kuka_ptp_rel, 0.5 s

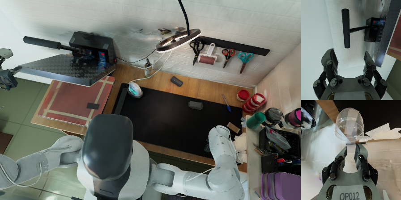R joints 89 -52 -121 -118 -26 -46 52, 224 -590 88, -15 -52 -84, 96 -28 1, 22. L joints 52 67 -47 -84 53 -30 67, 269 486 605, 92 -31 -23, -25 -1 -97, 83. Camera -55 -176 1234, 41 11 -91, 25 -97 0

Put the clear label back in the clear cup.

R: PTP_REL {A1 -1.84, A2 -0.55, A3 -0.46, A4 -0.22, A5 -1.28, A6 1.86, A7 -2.10}
R: GRIP(36.4)
L: GRIP(83.9)
